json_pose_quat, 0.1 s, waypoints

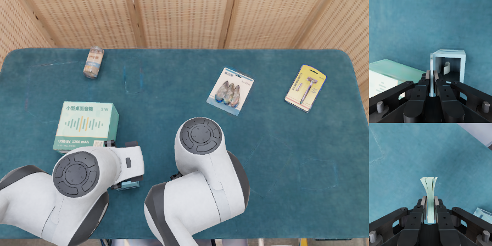R 378 -12 143, 0 0 -100, -62 78 0, 11. L 387 199 147, 26 7 -96, -93 -26 -27, 5. Camera 243 8 859, 37 2 -93, 8 -100 1
{"right": {"position": [0.378, -0.012, 0.143], "rotation": [0.001, 0.330, -0.944, 0.000], "gripper": 0.011}, "left": {"position": [0.387, 0.199, 0.147], "rotation": [0.110, -0.788, 0.599, -0.084], "gripper": 0.005}}

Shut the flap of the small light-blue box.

{"right": {"rotation": [0.001, 0.330, -0.944, 0.003], "gripper": 0.000}, "left": {"position": [0.356, 0.200, 0.142], "rotation": [0.079, -0.795, 0.598, -0.060], "gripper": 0.030}}
